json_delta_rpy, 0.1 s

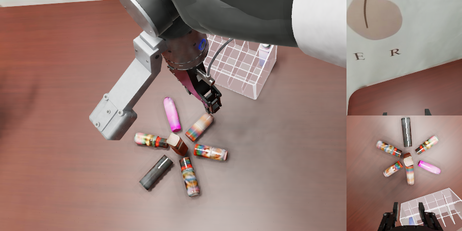R 381 -99 142, -1 0 -100, 72 69 0, 38. L 471 325 166, 80 -20 -57, -27 -96 -4, 70. Camera 146 -203 707, 33 23 -92, 8 -97 -22

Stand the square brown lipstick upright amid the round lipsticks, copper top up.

{"right": {"position": {"x": 1.2, "y": -2.4, "z": -0.4}, "rotation": {"roll": 0.0, "pitch": -0.1, "yaw": -0.6}, "grip": 0.54}}
